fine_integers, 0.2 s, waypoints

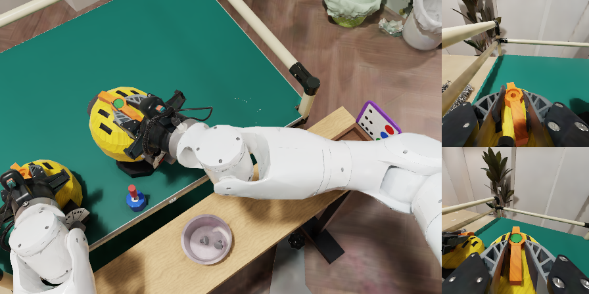R 606 26 244, 89 34 -30, 37 -93 5, 29. L 630 249 140, 85 3 -53, 6 -100 4, 31. Camera 141 101 964, 36 -23 -90, -54 -84 0
60641,2555,24375,-23474,-4889,-17308,2909,63012,24888,13997,27392,1110,15261,3082

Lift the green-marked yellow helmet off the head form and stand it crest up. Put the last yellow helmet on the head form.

60629,2520,26030,-23492,-4873,-17320,0,63059,24875,14073,27350,1132,15334,0
